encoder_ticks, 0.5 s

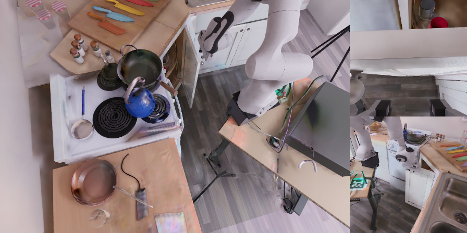R joints -117 58 18 -124 -24 178 -26, 19 -493 -124, 25 -5 -97, -21 -98 0, 39. Camera 591 267 1027, -16 -34 -93, -90 44 0
720,2703,2255,641,1777,4076,1754,39

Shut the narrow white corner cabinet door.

726,2692,2250,630,1779,4076,1758,39
